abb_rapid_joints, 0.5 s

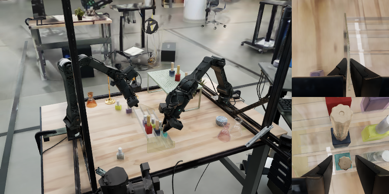R joints 25 128 101 -40 17 34, -174 35 75, 10 49 -87, 98 -22 -1, 31. L joints 15 92 54 -25 10 18, 68 98 84, -5 -49 -87, -100 8 1, 4. Camera -1062 483 789, 82 -32 -48, -37 -93 0
T_ROB_R: MoveAbsJ [25.5,127.6,101.3,-39.8,17.0,33.8], vmax, fine, tool0;
T_ROB_R: g_MoveTo 30.8;
T_ROB_L: MoveAbsJ [15.3,91.7,54.2,-25.4,10.0,17.6], vmax, fine, tool0;
T_ROB_L: g_MoveTo 3.7;

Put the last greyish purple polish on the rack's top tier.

T_ROB_R: MoveAbsJ [27.4,123.6,102.3,-44.0,18.2,34.5], vmax, fine, tool0;
T_ROB_R: g_MoveTo 31.7;
T_ROB_L: g_MoveTo 26.3;
